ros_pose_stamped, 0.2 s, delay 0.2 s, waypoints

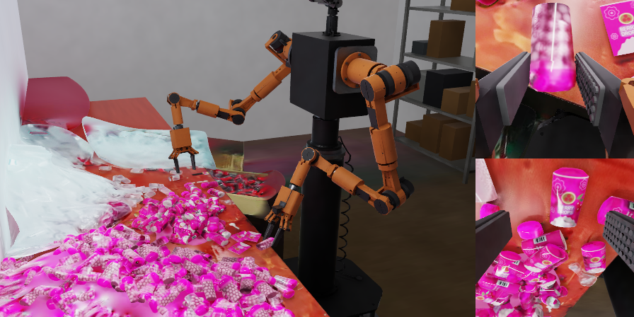R 447 -423 88, -6 29 -96, -97 -24 -1, 71. L 315 213 49, 51 19 -84, 34 -94 0, 36. Camera 948 1616 910, -32 -88 -34, -94 34 0
right_pose: {position: {x: 0.4467, y: -0.4229, z: 0.0882}, orientation: {x: -0.780, y: 0.608, z: 0.112, w: 0.096}}
right_gripper: {position: 0.0714}
left_pose: {position: {x: 0.3148, y: 0.2128, z: 0.0485}, orientation: {x: -0.945, y: -0.167, z: -0.277, w: 0.049}}
left_gripper: {position: 0.0363}

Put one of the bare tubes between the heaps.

right_pose: {position: {x: 0.4446, y: -0.4255, z: 0.0863}, orientation: {x: -0.779, y: 0.609, z: 0.116, w: 0.094}}
right_gripper: {position: 0.0721}
left_pose: {position: {x: 0.3249, y: 0.2192, z: 0.0372}, orientation: {x: -0.946, y: -0.165, z: -0.275, w: 0.052}}
left_gripper: {position: 0.0260}
